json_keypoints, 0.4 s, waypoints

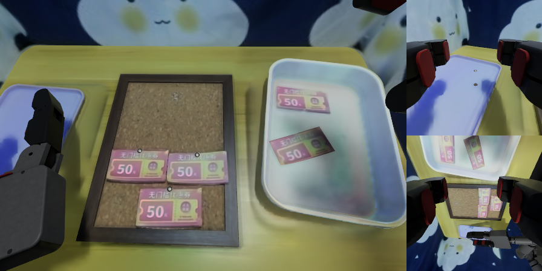R 453 -263 286, 8 25 -97, -100 2 -8, 106. L 493 302 103, 92 36 -16, 36 -93 -5, 106. Camera 277 -76 432, 44 3 -90, 1 -100 -2
{"right": {"points": [442.7, -292.9, 401.9, 515.6, -264.6, 291.1, 390.1, -261.6, 281.0]}, "left": {"points": [382.5, 258.0, 122.2, 515.2, 243.0, 99.4, 469.9, 360.2, 105.8]}}

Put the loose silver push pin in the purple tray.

{"right": {"points": [444.8, -295.1, 402.0, 518.0, -266.6, 291.5, 392.4, -263.9, 280.9]}, "left": {"points": [380.5, 256.0, 125.4, 513.2, 241.1, 102.8, 468.2, 357.9, 109.2]}}
